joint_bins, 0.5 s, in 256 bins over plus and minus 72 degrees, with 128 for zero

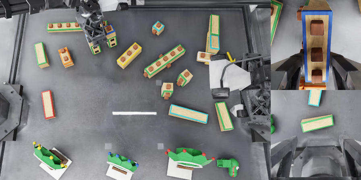R joints 1 -31 34 -1 81 3, 0 -243 224, -1 11 -99, 100 -2 -1, 56. L joints 37 16 10 -2 62 12, 246 128 85, -2 -3 -100, -90 -44 3, 31. Camera -156 -1 806, 29 0 -96, 0 -100 0

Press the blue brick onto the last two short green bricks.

128 128 128 128 128 128 255 127 128 127 130 129 127 0
